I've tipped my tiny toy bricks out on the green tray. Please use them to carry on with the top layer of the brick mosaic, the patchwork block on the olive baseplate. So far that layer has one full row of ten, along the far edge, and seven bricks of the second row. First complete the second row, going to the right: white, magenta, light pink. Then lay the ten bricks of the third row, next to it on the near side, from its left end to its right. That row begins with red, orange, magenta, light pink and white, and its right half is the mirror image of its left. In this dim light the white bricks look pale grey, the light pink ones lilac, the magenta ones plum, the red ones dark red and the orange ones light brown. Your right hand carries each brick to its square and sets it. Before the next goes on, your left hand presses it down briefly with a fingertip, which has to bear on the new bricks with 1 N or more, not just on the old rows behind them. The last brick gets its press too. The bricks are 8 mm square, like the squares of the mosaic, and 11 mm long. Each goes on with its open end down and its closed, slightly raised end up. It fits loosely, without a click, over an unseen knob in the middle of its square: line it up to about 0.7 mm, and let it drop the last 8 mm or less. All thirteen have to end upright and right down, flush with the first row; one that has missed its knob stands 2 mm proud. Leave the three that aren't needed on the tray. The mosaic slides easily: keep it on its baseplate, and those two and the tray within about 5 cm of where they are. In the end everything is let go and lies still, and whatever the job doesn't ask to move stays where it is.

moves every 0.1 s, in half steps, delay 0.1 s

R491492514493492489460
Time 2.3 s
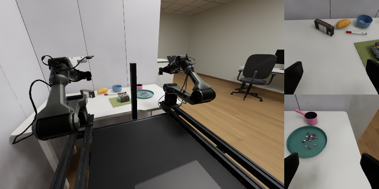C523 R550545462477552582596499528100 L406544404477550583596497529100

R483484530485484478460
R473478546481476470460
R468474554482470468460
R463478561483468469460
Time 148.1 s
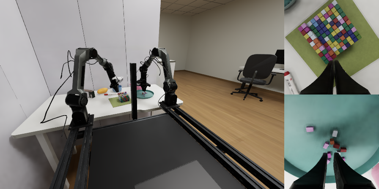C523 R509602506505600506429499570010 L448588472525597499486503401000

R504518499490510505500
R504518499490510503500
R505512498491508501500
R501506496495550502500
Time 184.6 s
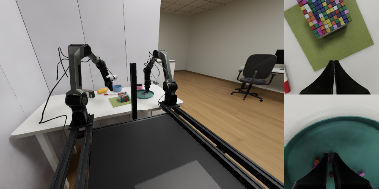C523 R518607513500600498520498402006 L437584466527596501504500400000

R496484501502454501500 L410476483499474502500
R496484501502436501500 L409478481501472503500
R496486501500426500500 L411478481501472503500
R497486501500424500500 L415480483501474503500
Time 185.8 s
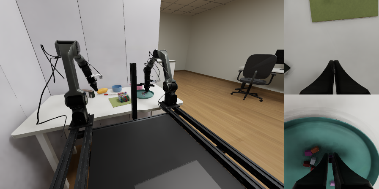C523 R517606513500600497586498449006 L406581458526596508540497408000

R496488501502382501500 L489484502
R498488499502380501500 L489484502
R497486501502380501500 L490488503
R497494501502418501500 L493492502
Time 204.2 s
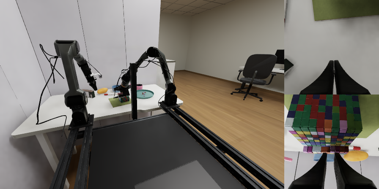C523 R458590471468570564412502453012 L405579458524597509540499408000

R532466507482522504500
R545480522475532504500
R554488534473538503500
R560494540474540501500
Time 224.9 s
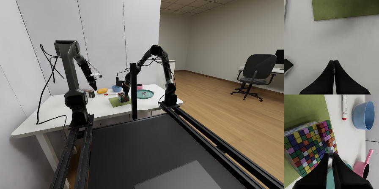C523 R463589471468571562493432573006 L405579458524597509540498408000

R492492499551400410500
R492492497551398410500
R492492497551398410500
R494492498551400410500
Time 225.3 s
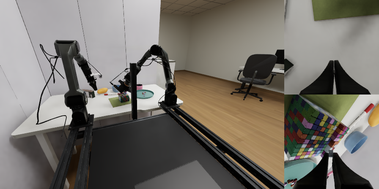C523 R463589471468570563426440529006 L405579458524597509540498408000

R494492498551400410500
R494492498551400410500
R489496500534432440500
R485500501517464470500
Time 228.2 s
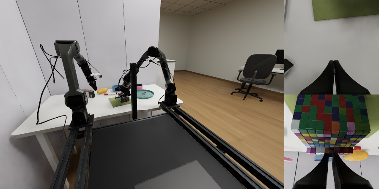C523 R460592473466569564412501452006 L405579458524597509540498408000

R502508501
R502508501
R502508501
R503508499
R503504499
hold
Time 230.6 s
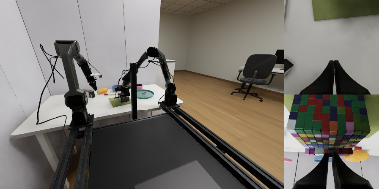C523 R459592473467569564412501453006 L405579458524597509540498408000

R498500499500500500505
hold
hold
hold
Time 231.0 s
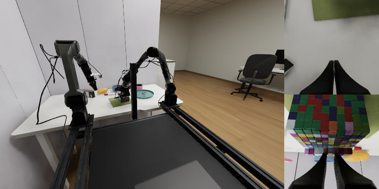C523 R459592473467569564412501453011 L405579458524597509540498408000

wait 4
R504488495
R506476489
R507462487
R505448485
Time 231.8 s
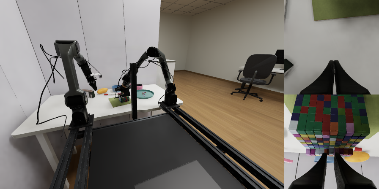C523 R459592473468570563412501453011 L405579458524597509540498408000

R523454502493512502500
R540464518485526501500
R557478537479536499500
R567486549478542496500
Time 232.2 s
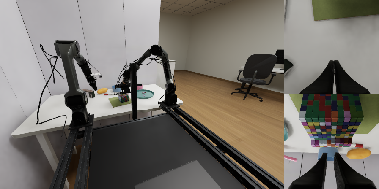C523 R462586472471574561409499459011 L405579458524597509540498408000

R573492558478542496500
R573496558478542496500
R572498560479542499500
R570500559479542499500
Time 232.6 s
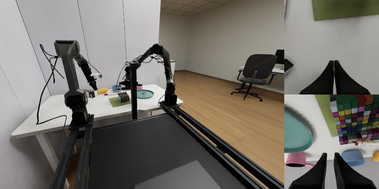C523 R473586481487582556402497482011 L405579458524597509540498408000

R564502552481540500500 L528502512500510500500
R558502546483536500500 L555502524502520501500
R548500538487530502500 L570504529502526501500
R546502538487528502500 L578506532502528501500
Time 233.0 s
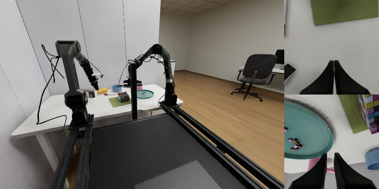C523 R483588490499588548400497505011 L409579461524597508534499406000

R546504538487528502500 L582508533504530499500
R544506537487528502500 L580508531504528499500
R543510534485528501500 L582510531504528499500
R543514534485528501500 L586512533504528499500
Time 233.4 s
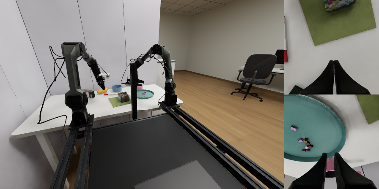C523 R489588496504591542402496519011 L420580465524597505521500402000

R544516532485528501500 L582512531504526499500
R542520530484528503500 L584514527503526499500
R542520530482528504500 L586516526503524499500
R539520529483526505500 L585518524503524499500
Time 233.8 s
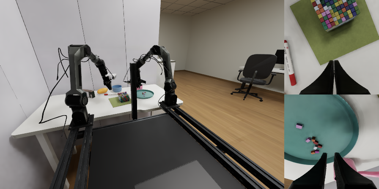C523 R495591502508594533406496535011 L433582470525597503506501400000

R537522528483526505500 L585522517503524499500
R536524525482526504500 L585528513503524499500
R534524523482526504500 L581528510503522499500
R525516513487518502500 L557520505501514498500
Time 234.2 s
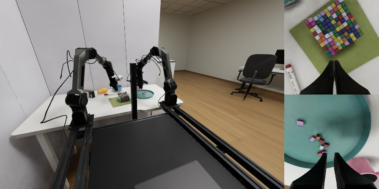C523 R501594507510597523413497549011 L446586473525597500492502400000

R521522512485518505500 L533508503501508498500
R523526512485520507500 L516502503
R523528514482520509500 L511500504
R518520510487514506500 L510500501
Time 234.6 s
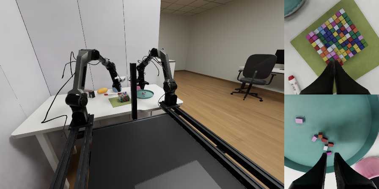C523 R505599511508599513420499560011 L452588474524597499486502401000

R509518505488512504500 L511500500
R506518500488510504500 L509500499
R505518498488510504500 L506500500
R508518496488510504500
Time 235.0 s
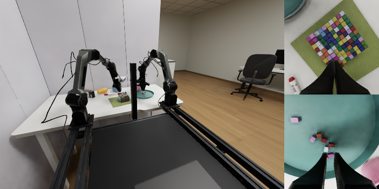C523 R507602512506600507425500566011 L453588474525597499485502401000

R509516499490508505500
R507516498490508505500
R507514498490508505500
R503508497492552504500
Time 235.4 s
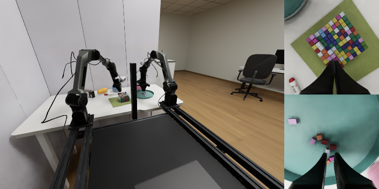C523 R508605513503600502427501569011 L454588474525597499485502401000

R503504497496596501500
R501500496497632501500
R501500496498644499500
R504500495498646499500
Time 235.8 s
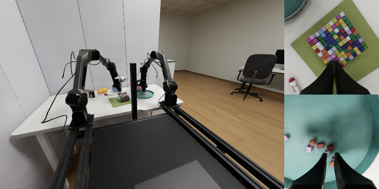C523 R507606513502600499470501595011 L454588474525597499485502401000

R504500495498646499500
R502500494498646499500
R502500494497646501500
R502500494498600499500
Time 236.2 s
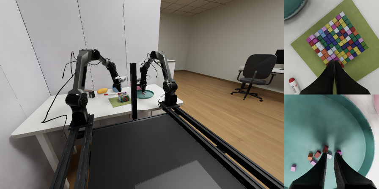C523 R507606514501600499540501592011 L454588474525597499485502401000

R505500493498552499500
R503500492498516499500
R503500492498506499500
R503500492
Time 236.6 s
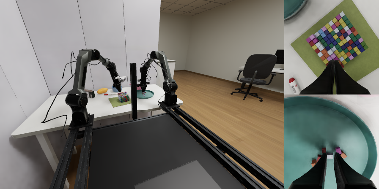C523 R507606514501600499574500568011 L454588474525597499485502401000

R503500492
R503500492
R502498494
R501498498
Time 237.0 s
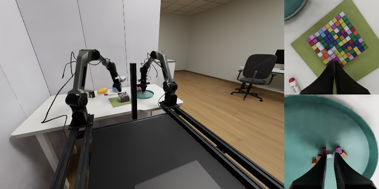C523 R507606514501600498575500567011 L454588474525597499485502401000

hold
hold
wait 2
R499498502500500500505 L513502500
R499498502500500500505 L521506501
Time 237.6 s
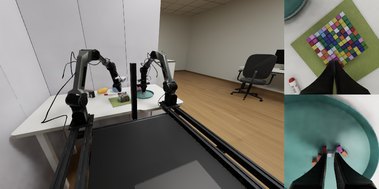C523 R507606513502600497575501566012 L454588474525597499485502401000

L527508501
L523508500
L518504502
R499498502 L510504501
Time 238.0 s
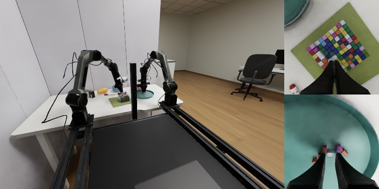C523 R507606513502600497575501566016 L457589474525597498484502401000

L506506502
L502506501
L500506500
L500504500
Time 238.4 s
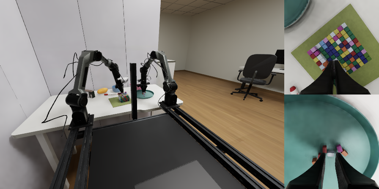C523 R507606513502600497575501566016 L459590474525597498484503401000

L501504498
L501506498
R501500498 L499508497
L499510497
L499512496
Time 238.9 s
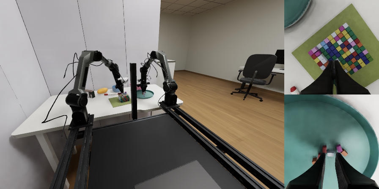C523 R507606513502600497575501566016 L459591475525597499484503401000

L499512496
L498510493
L498508493
L498506493
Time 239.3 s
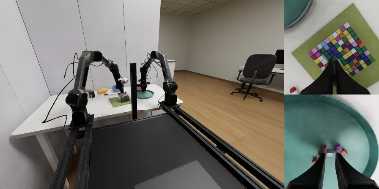C523 R507606513502600497575501566016 L459592475525597499485503401000

L498506493
L498506493
L498506493
L498504493
L498504493
L499504496
L499504497
L499504497
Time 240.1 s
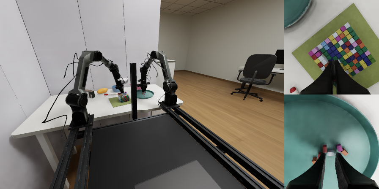C523 R508606513502600497575501566016 L459592475525597500485504401000

L499504497
L499504497
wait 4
R476500485500490500506 L499486497
R449500469500480500506 L499472497
R439500463500476500500 L499464497
R456500474500512500500 L474456491500494500500
R478500490500552500500 L448446492504488499500
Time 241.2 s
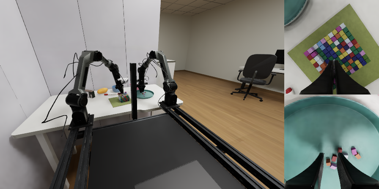C523 R502606509502600497570501571021 L459592473525597497486501401000

R492502499500582500500 L427442491507484498500
R497502503500564500500 L441454500506486500500
R499502504500566500500 L437462497506486500500
R499502504500572500500 L430464494504484499500
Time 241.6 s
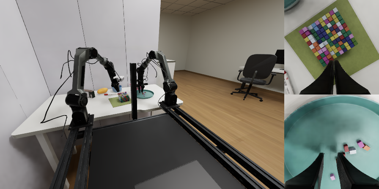C523 R499606508501600497590500543021 L450586470525597498494499400000

R499502504500588500500 L417464490504480501500
R499502504500564500500 L437468499506486500500
R499502504500566500500 L436470496506484500500
R497502503500574500500 L429470492506482502500
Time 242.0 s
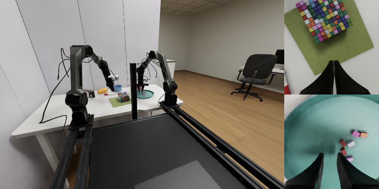C523 R500606508501600497600499504021 L439584467526597499504498400000

R497502503500590500500 L415470489506478502500
R497502503500564500500 L435472498506484500500
R498502506500566500500 L433474498506482502500
R498502506500572500500 L424474492506480502500
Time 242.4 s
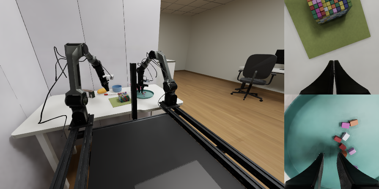C523 R500606508500600497593499464021 L428583464526597501515496401000

R498502506500582500500 L419474488506476502500
R497502503500564500500 L432476493506482502500
R496502505501536498500 L443478495506484502500
R496502505501516498500 L448478497506486502500
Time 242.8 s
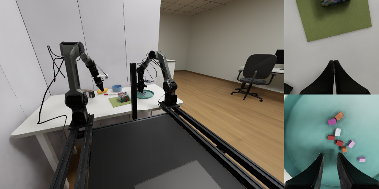C523 R500605508500600498573499432021 L418582461526597503528496404000

R498502506 L450478497506488502500
R501504503 L456478499508490503500
R501504503 L462478499507492505500
R501504503 L468480501507494505500
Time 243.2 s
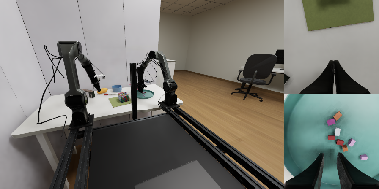C523 R500605509500600498570499428021 L412582459526596504534495406000

R501504503 L469480504508494503500
R502504501 L469480504508494503500
R503504499 L469480504507494505500
L473480505507494505500
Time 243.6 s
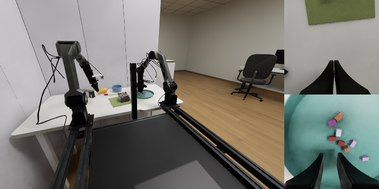C523 R500606509500600498569499428021 L408582458526596505538495408000

L476480507507496505500
L480480508507498505500
L485480507507500505500
L487480508507500505500
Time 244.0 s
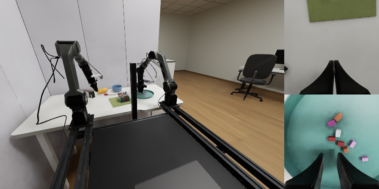C523 R500606509500600498569498428021 L407581457526596506540495408000

L487480508507500505500
L487480508507500505500
L488484509506500502500
L491488507
L496492505
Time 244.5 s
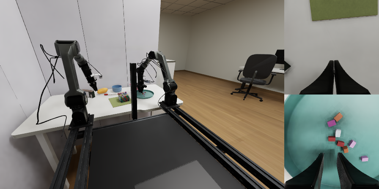C523 R500606509500600498569498428021 L406580458525597507540497408000

L499496504
hold
hold
hold
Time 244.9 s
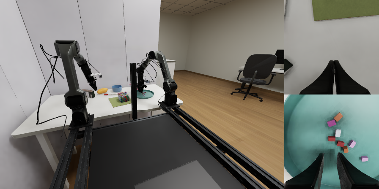C523 R500606509500600498569498428021 L405579458524597509540498408000

hold
R498502495
R496506492
R496512492
R499516496
R501522498
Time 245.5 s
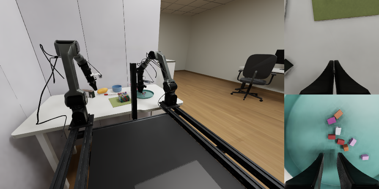C523 R499606508501600498570498428021 L405579458524597509540498408000

R500524500
R499520502
R499514502
R499508502
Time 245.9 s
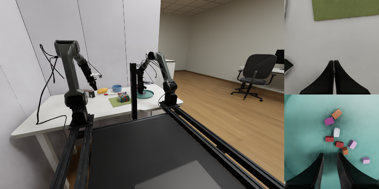C523 R500609508502600497570496428021 L405579458524597509540498408000

R499504502
R502502505
R506502506
R509502510
R511502510
R512502513
R512502513
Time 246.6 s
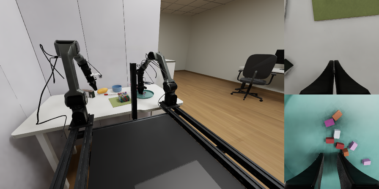C523 R500610508502600497569497428021 L405579458524597509540498408000

R512502515
R512502515
R512500515
R511500517
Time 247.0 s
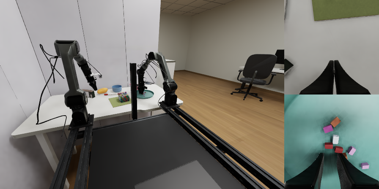C523 R502610509502600497569497428021 L405579458524597509540498408000

R510500519
R510500519
R507500515
R504500514
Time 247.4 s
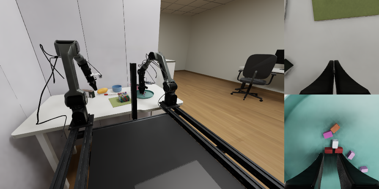C523 R503610510502600497569497428021 L405579458524597509540498408000

R502500511
R500500511
R500500511
R500500511
R501500509
R501500504
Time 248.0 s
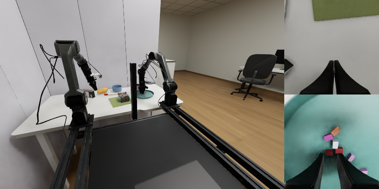C523 R504610511501600497570497428021 L405579458524597509540498408000

hold
hold
hold
R498500499501500503488
R500500500499500502488
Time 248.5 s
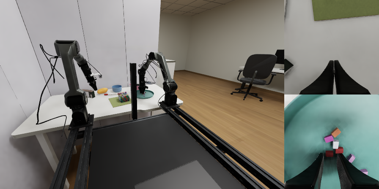C523 R504610512501600497570497428021 L405579458524597509540498408000

R501500498500500500494
R501500496
hold
hold
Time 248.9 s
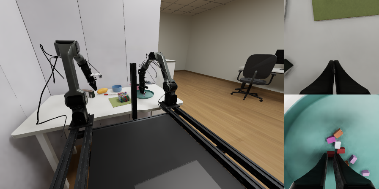C523 R504610512500600498570499429010 L405579458524597509540498408000

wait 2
R501480498
R501460498
R485464488500490500500
R472472484500482500500
R464482481500476500500
R467486484500478500500
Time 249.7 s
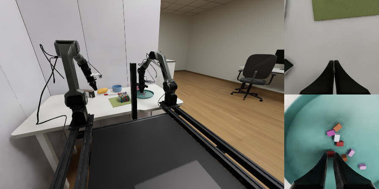C523 R503607511501600498572498430010 L405579458524597509540498408000

R480488491500444500500
R491488497500408500500
R496490501500380500500
R496490501500372500500
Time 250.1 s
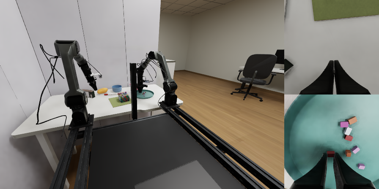C523 R499606509501600498587498452010 L405579458524597509540498408000

R496490499500370500500
R496490499500370500500
R498490499500370500500
R498490499500370500500
